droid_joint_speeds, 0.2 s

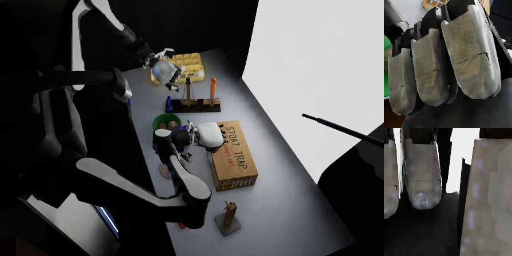R joints -24 -82 37 -94 -85 58, 394 -23 123, 24 61 -75, -96 24 -12, 17, tips 34 93 68, 35 50 73, 22 72 5, 35 72 -11, 51 70 -24. L joints 75 -33 61 33 -67 71, 384 314 132, -1 1 -100, 32 -95 -1, 51, tips 35 -110 74, 37 -34 76, 19 -71 12, 34 -70 -2, 41 -78 -26. Camera 122 -570 1023, 22 56 -80, 93 -37 0

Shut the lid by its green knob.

[-0.06, -0.04, 0.03, -0.05, -0.02, 0.04, 1.00, 0.000, 0.000, 0.000, 0.000, 0.000, 0.000, 0.000, 0.000, 0.000, 0.000, 0.000, 0.000, 0.000, 0.000, 0.000, 0.45, -0.05, -0.11, -0.54, -0.18, 0.40, 0.36, -0.001, -0.006, 0.001, 0.000, 0.005, 0.001, 0.000, 0.000, 0.000, 0.000, 0.000, 0.000, 0.000, 0.000, 0.000]
